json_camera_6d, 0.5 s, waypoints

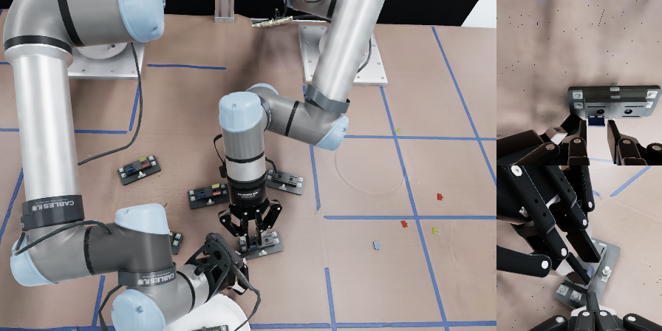R -10 200 783, 51 -7 86, 66 67 -34, 0. L 11 163 778, 9 87 49, 97 -19 16, 22. Camera 798, 6 -50 -86
{"right": {"position": [-0.010, 0.200, 0.783], "rotation": [0.551, -0.741, -0.383, 0.662, 0.668, -0.340], "gripper": 0.000}, "left": {"position": [0.011, 0.163, 0.778], "rotation": [-0.236, -0.464, 0.854, 0.968, -0.189, 0.165], "gripper": 0.022}}

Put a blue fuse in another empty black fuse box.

{"right": {"position": [-0.010, 0.200, 0.783], "rotation": [0.551, -0.741, -0.383, 0.662, 0.668, -0.340], "gripper": 0.000}, "left": {"position": [0.012, 0.166, 0.772], "rotation": [-0.266, -0.628, 0.731, 0.963, -0.202, 0.176], "gripper": 0.007}}
